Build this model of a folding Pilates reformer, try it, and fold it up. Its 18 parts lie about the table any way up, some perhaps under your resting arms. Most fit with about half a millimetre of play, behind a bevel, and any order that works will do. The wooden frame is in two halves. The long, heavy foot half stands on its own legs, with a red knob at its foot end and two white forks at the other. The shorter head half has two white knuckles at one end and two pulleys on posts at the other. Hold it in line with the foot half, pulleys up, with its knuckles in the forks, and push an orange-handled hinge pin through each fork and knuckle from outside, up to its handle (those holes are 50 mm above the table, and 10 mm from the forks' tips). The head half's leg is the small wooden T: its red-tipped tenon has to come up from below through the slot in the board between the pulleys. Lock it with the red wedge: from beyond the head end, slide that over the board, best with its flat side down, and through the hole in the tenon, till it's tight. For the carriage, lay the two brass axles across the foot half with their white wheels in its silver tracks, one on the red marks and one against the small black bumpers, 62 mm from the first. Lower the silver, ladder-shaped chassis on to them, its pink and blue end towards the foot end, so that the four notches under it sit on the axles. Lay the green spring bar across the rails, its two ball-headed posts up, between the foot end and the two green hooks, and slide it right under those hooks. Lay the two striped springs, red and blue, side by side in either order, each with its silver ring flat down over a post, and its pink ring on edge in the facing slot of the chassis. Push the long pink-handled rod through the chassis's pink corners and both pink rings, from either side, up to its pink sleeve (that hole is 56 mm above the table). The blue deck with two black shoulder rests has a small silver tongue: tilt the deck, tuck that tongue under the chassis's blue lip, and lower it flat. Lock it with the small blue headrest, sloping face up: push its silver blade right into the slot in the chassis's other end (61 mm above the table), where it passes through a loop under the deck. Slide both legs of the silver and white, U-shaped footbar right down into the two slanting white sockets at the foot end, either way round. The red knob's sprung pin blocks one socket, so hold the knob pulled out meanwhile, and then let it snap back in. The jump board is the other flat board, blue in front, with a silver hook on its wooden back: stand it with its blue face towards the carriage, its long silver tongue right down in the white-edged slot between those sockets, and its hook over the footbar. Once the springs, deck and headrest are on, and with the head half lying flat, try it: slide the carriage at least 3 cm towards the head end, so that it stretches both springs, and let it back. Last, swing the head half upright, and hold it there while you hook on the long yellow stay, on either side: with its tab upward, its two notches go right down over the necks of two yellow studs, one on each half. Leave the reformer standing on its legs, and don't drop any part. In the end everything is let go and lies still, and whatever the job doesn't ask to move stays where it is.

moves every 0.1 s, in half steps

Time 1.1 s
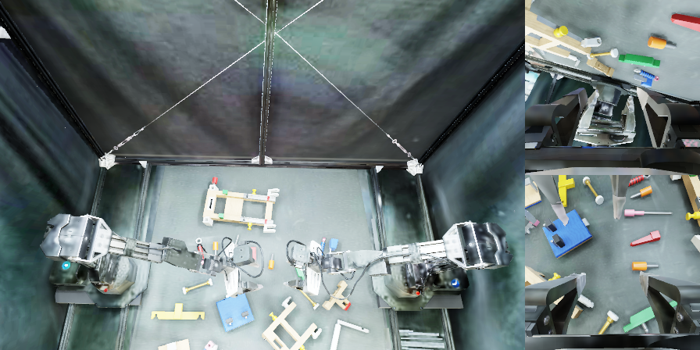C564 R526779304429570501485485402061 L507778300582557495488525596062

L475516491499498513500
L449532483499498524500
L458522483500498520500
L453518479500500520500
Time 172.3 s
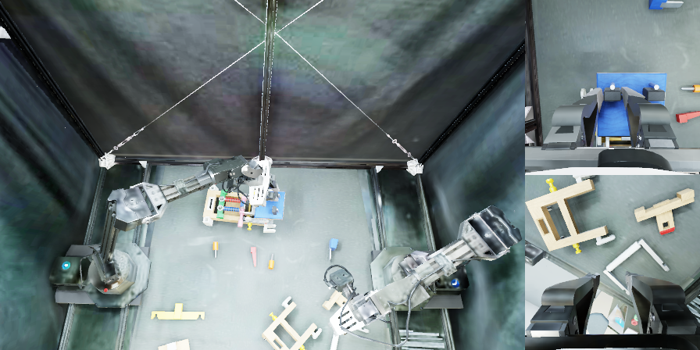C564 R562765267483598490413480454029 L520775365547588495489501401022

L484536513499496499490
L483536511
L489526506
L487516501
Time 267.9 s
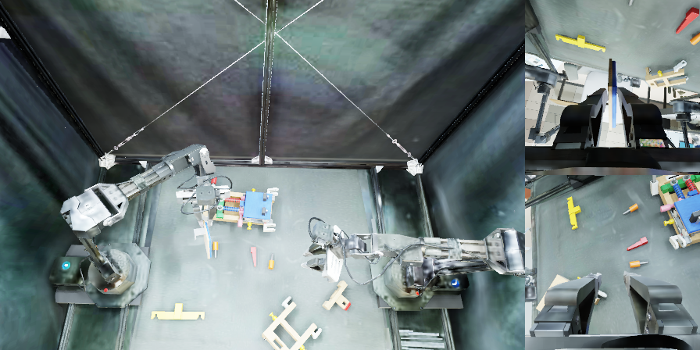C564 R536753308428569500475473407025 L465756332505567426597515521011

L501532566530510493490
L501526555525508494490
L500526559527508496490
L499528569531512494490
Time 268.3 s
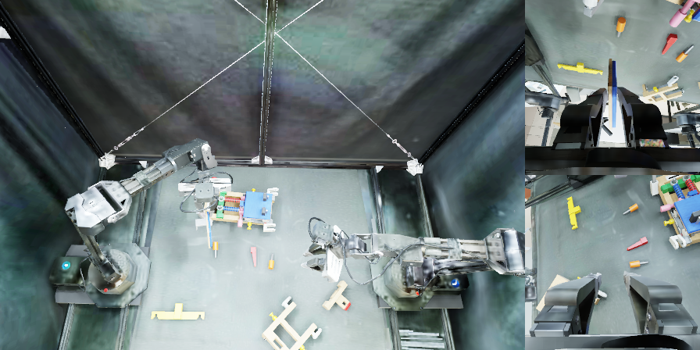C564 R536753308428569500475473407025 L465762344503579439599506514011

L500522559527510496490
L497522565527510496490
L496522572531512497490
L496518561525510497490
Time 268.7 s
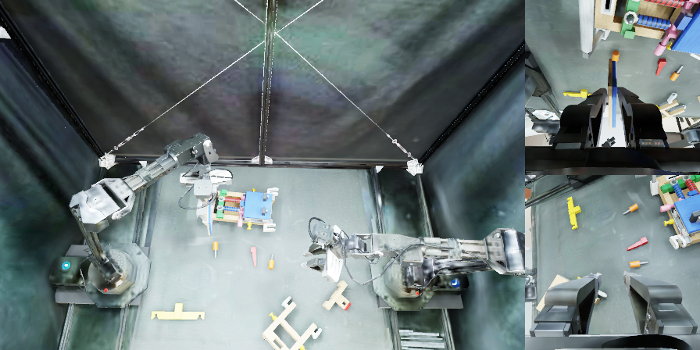C564 R536753308428569500475473407025 L465765354502587450600502508011

L493516566527512499490
L494512574531514497490
L493512564527512499490
L494512557523510500490
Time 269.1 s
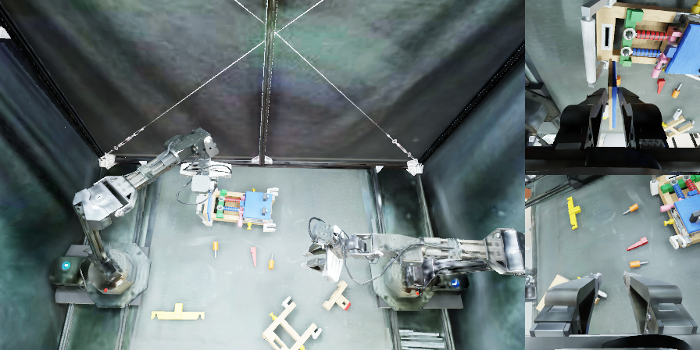C564 R536753308428569500475473407025 L464768364500593463600500499011

L493514552520508500490
L493514547520508500490
L494510540517506500490
L496506530513504501490
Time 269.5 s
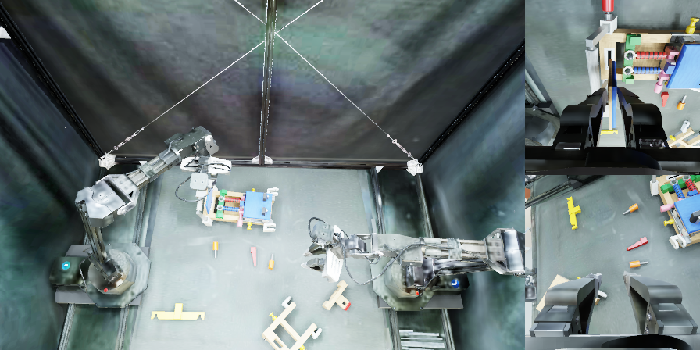C564 R536753308428569500475473407025 L463770371498596471600500493011

L497510520507500501490
L497512511506500500490
L499514507
L496518504
